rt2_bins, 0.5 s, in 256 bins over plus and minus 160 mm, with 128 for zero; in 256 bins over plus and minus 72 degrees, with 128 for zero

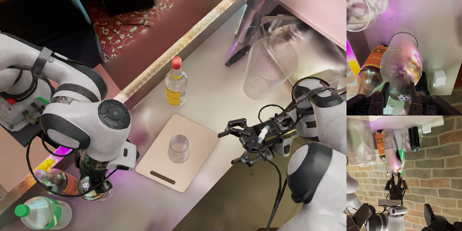R 250 -228 218, -87 48 9, -47 -87 16, 90. L -83 5 271, -42 9 -90, -17 -98 -2, 36. Camera -26 -257 1213, 25 21 -95, 64 -77 0

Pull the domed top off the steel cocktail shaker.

0 128 128 128 128 128 128 0 128 128 128 128 128 128 254
